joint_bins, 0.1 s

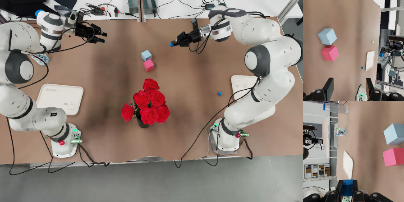R joints 12 8 -1 -127 80 111 -45, 497 -195 279, -6 93 -37, 9 -36 -93, 19. L joints 3 3 -11 -124 -71 112 30, 523 243 318, -1 -89 -46, 3 -46 89, 55. Camera -283 -9 1227, 38 -3 -93, -4 -100 1

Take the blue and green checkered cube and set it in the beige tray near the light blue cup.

129 132 130 130 135 127 127 0 127 132 127 128 120 127 134 158
